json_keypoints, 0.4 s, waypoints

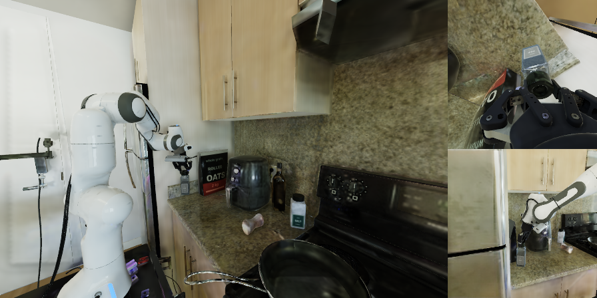R 475 400 214, 23 20 -95, -64 77 0, 51. Camera 27 -647 530, 61 78 -14, 79 -61 -2
{"arm": {"points": [447.9, 376.6, 328.7, 497.9, 373.0, 214.2, 452.6, 427.0, 214.4]}}

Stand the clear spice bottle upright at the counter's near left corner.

{"arm": {"points": [459.1, 411.2, 293.9, 496.4, 421.8, 179.4, 477.2, 445.0, 179.2]}}
